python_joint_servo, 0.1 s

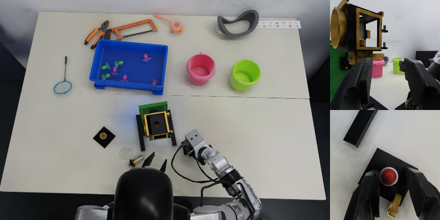R joints -25 -51 33 -8 43 45 4, 273 -139 15, 45 36 -82, 63 -77 1, 35. L joints -7 14 -53 24 21 -59 44, 196 -18 148, 78 -44 45, -49 -87 0, 38. Camera 24 -32 1079, 35 0 -94, 2 -100 1
right.servo_j([-0.445, -0.885, 0.582, -0.148, 0.752, 0.785, 0.072])
right.gripper.move(0.035)
left.servo_j([-0.126, 0.245, -0.924, 0.420, 0.362, -1.036, 0.770])
left.gripper.move(0.038)

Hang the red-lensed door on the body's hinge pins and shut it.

right.servo_j([-0.448, -0.879, 0.591, -0.148, 0.747, 0.783, 0.075])
right.gripper.move(0.000)
left.gripper.move(0.039)
